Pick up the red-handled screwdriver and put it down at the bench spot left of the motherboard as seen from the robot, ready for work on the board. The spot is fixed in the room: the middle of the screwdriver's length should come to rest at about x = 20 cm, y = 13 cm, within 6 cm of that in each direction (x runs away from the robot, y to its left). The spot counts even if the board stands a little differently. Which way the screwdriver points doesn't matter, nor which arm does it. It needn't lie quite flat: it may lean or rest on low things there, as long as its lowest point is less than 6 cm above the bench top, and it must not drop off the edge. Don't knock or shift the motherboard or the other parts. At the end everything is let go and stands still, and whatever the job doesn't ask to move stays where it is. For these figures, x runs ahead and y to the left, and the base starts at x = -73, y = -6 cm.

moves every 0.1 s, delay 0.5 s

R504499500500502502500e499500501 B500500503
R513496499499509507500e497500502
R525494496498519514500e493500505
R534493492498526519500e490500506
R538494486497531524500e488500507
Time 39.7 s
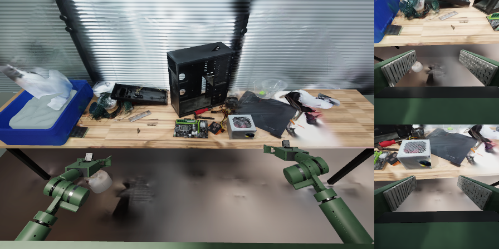C547 R605686390504569573600499495085e606638252 L385694378497566575600503501087e382641237 E500547

R539498480497535527500e487500509
R535502475497537529500e485500509
R527506470496536530500e484499509
R519508468495534529500e485499510
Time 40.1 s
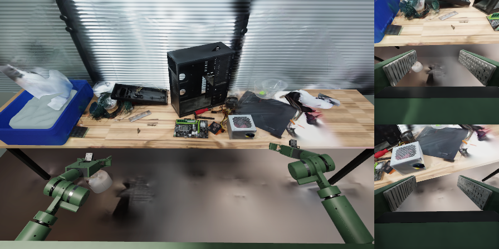C547 R616685387509572569594517469085e604638253 L385694378497566575600503501086e382641237 E500547

R511510469495532526500e486498509
R505510473496527522500e487499506
R501508479497520516500e490499505
R499504488498511510500e494499503
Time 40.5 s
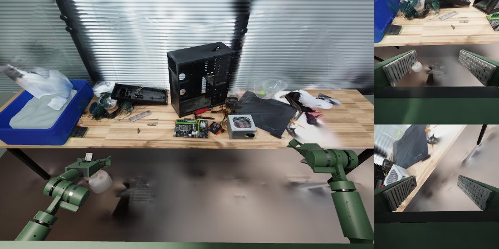C547 R631686375511581558548547426085e598638257 L385694378497566575600503501086e382641237 E500547

R499501496499504504500e499499502
hold
hold
hold
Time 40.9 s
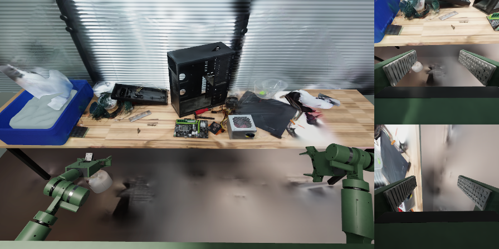C547 R635691363505587549498549413085e593637259 L385694378497566575600503501086e382641237 E500547

hold
B505499505
B510499511
B515498515
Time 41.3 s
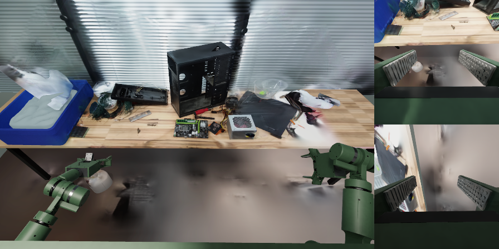C547 R634691362504588548493548413085e592637261 L385694378497566575600503501086e382641237 E500547

B518498518
B519497519
B519497520
B519497520
B519497520
B519496520
B519496520
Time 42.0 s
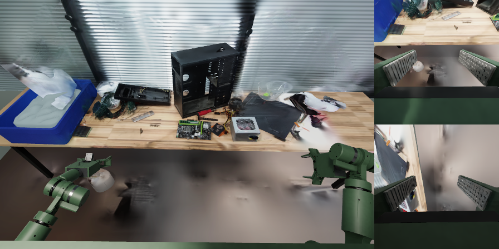C546 R640693365503588548494548413085e600639263 L391696379496566575600503502086e390643237 E500547

B519496520
B519497520
B519497520
B519497520
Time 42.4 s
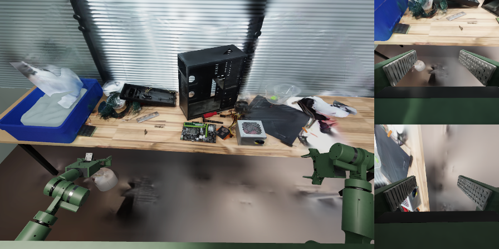C546 R636689361504588548493548413085e593636259 L387692379497566575600503500086e383639237 E500547

B519497520
B519497520
B519496520
B519496520
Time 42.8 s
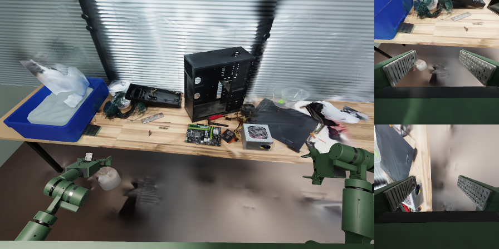C546 R638693362504588548494548413085e597640260 L390696377496566575600503502086e387643236 E500547

B519496520
B519497520
B519497520
B519497521
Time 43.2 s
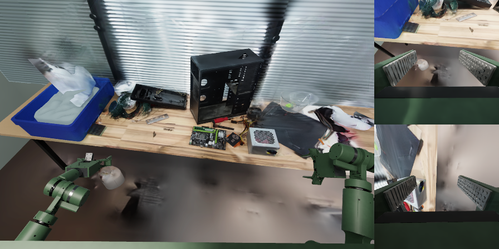C546 R641688364504588548493548413085e598635263 L392691382497566575600503501086e388638241 E500547

B519497520
B519497520
B519497520
B520498520
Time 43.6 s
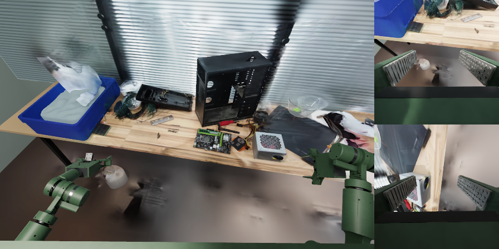C546 R642691364504588548493548413085e600638262 L393694380497566575600503501086e390641239 E500547

B520498520
B520499520
B520499521
B519499521
